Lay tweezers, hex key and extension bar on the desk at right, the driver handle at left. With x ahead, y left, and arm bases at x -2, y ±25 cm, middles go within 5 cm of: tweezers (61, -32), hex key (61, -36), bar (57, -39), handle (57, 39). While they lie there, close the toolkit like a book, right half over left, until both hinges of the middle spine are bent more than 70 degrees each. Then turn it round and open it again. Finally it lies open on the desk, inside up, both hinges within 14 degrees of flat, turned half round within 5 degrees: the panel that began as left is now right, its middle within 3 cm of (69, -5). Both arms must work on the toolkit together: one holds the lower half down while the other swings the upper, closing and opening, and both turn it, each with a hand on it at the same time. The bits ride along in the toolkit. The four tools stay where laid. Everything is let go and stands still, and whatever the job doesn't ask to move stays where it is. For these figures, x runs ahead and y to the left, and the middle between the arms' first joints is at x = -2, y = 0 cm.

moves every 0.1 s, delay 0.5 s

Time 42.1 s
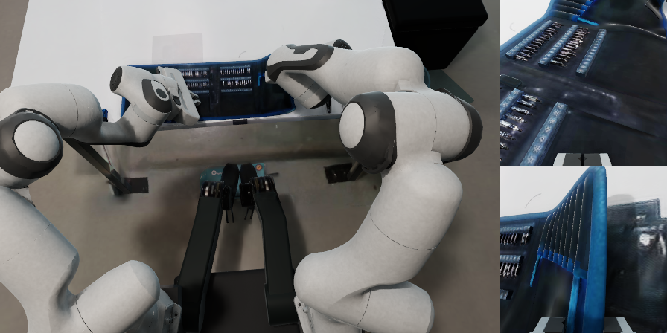C568 R526735416459586531591536520020e562620314 L455743405560576525539499408002e396635308

R503511509 L505536499
R504505509 L505536499
R506499509501501501490 L505536499
R506485509501501503490 L505536499
R507472509501501505490 L504536499
R505451508501501508490 L504536498
R504433506501501511481 L503536498
R499419504501502513484 L503536498
R494412503501503513486 L502536498
R484413502501503509487 L502536498
R476416501501504504488 L500536498
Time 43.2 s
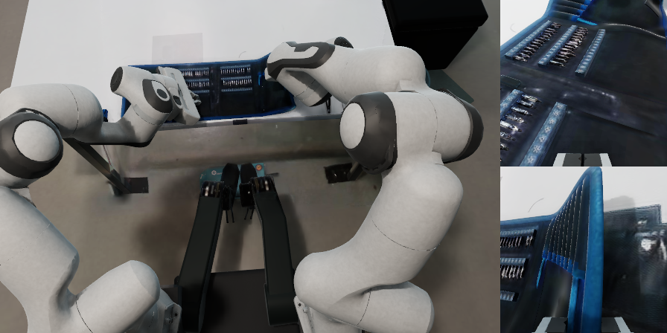C568 R525731417457585530590538521016e562619312 L456743406560575526540499408002e396636308

R466422501502504500489 L499536498
R460425501502503497489 L498536498
R454430502503502490489 L498536498
R450434502503502486490 L498536498
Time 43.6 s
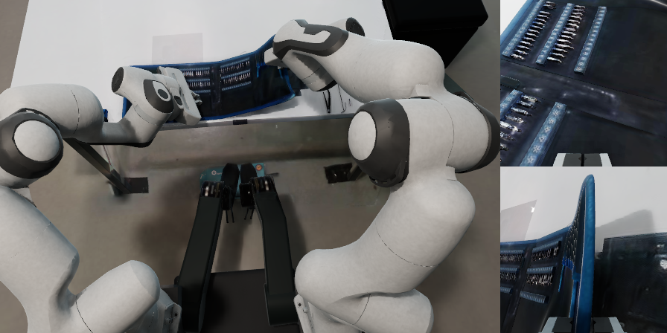C568 R521711418448581529586547521011e561612305 L457743406561575526539499408002e396636308

R445440502503502483490 L498536498
R441443502503502482490 L498536498
R438449503503502481490 L498536498
R436454503503501479490 L498536498
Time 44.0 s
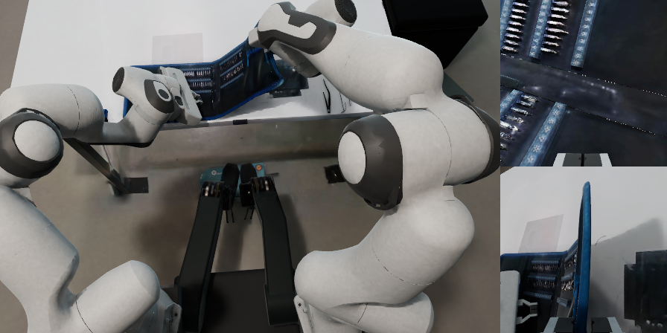C568 R508694417451582529587545520010e555606298 L457743406561575526539499408002e396636308

R433460505503501478490 L498536498
R429464507504501478490 L497536499
R434469510504501481490 L496536499
R439473512503501485490 L495536499
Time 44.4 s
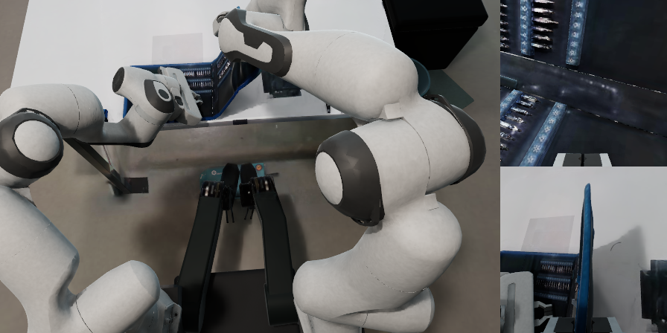C568 R489683415470590530595525520010e546605295 L457743405561575526539499408002e396636308

R452476512503501489490 L495536499
R461478512503501492490 L495536499
R475488512503501497490 L496536499
R485498512 L496536498
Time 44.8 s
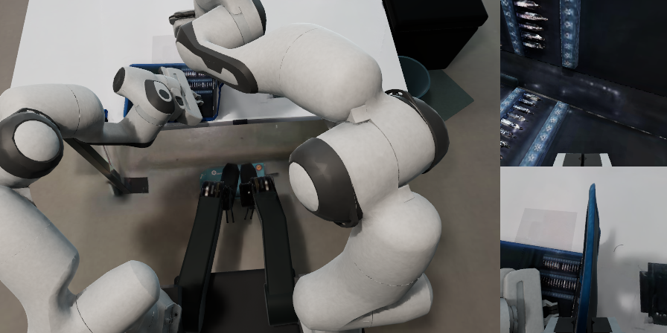C568 R468678412497595532598496521010e536609298 L458743405561575525539499408002e396636308

R491498511 L497536498
R494497511 L498536498
R494497511 L498536498
R494497511 L498536498
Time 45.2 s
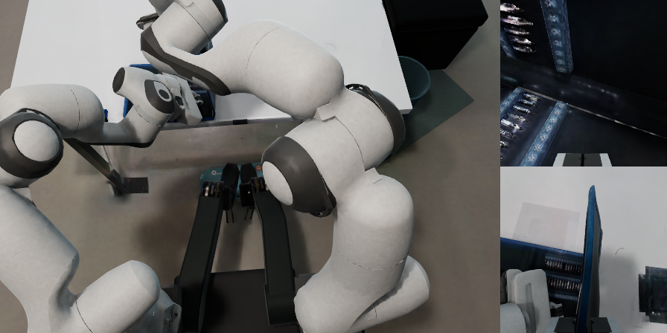C568 R459678413507595532597486520010e529613302 L457743405561575526539500408002e396636308

R494497511 L498536498
R494497511 L498536498
R494497511 L498536498
R494497511 L498536498
R494497511502499502536 L498536498
R494497511502499502536 L498536498
R494497510502500502531 L498536498
R495501504500500501510 L498536498
R496504500 L498536498
R497504497 L498536498
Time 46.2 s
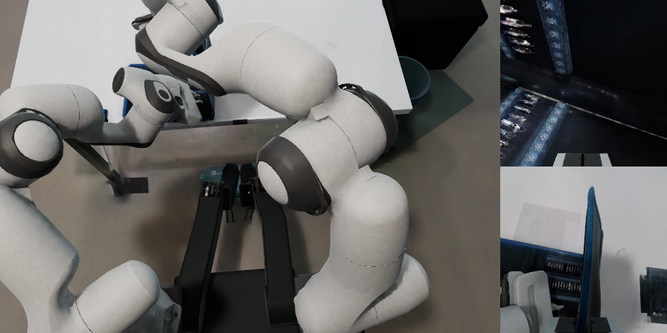C568 R458677414507594533597486520024e528614303 L457743406561575526539500408002e396636308

R498502496 L498536498
R500500496 L498536498
R501498497 L498536498
R502484494 L501522501
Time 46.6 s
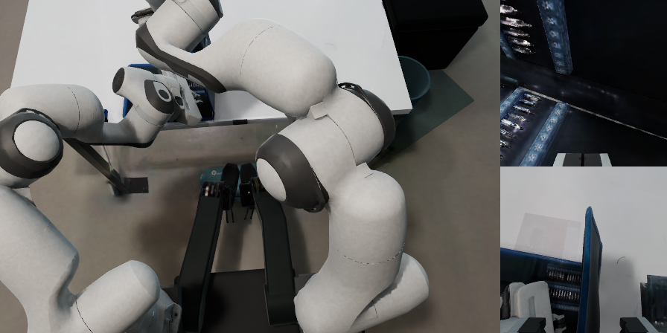C568 R457677417505594535597487519045e528615304 L457743406561575526539500408002e396636308

R501470491 L503509505
R505465489499495500500 L503497507
R508464487499490501500 L502485510
R515474488498479503490 L489479509
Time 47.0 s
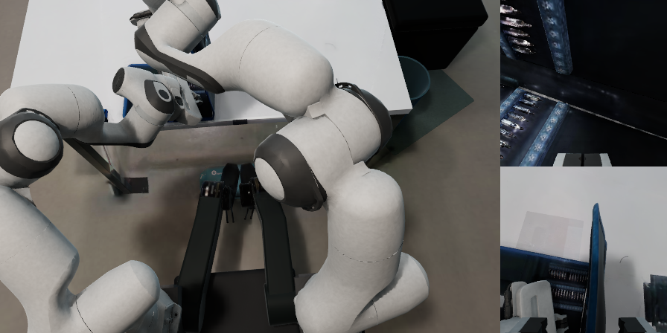C568 R457678416505594534597487520045e527616305 L457743406561575526539500408002e396636308

R523486489497470505490 L476475508
R529496491497465506490 L461475507500502499514
R533501491498463507500 L452478507500502499505
R533503489498462507488 L443485510500507501512
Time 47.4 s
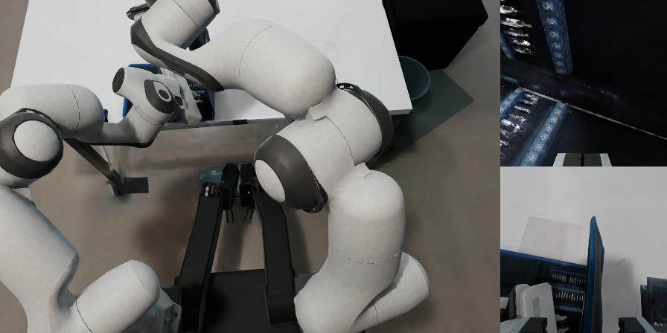C568 R456670416504593537597487522045e529614303 L457743406561575526539500408002e395635308

R530502487499462507500 L438491514500511503505
R528501486500462507491 L434496518500515505522
R527500486500462507500 L431498522501516505513
R526500486500462508491 L431499524502517505521
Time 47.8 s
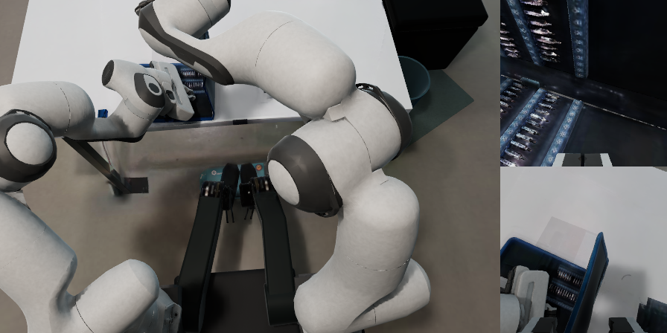C568 R461666417489593534585491551023e534611301 L448736407561576525539499408010e394632304

R526500487500462508500 L431501526502517505513
R526500487500462507489 L437506526502517504519
R525500488499462507500 L442512527502517503511e482548519
R515500490499472506500 L462525526502513500508e482552520
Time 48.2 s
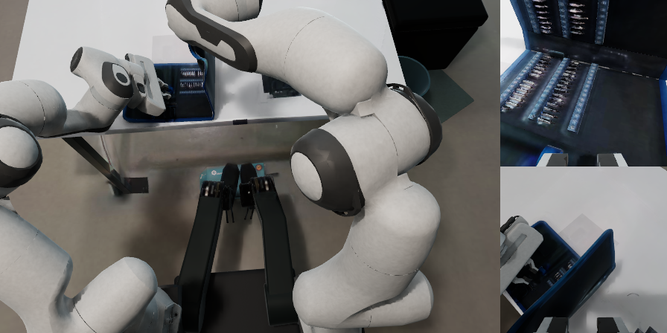C568 R470666417471592525559497580010e542609300 L427734408558580515529498404026e390630301

R505499493499483506500 L480535524503508498500
R497499495499492506498 L495534520503504495500
R493499494498495505498 L503527516503503495500
R494499494498496504498 L505517515504503496500
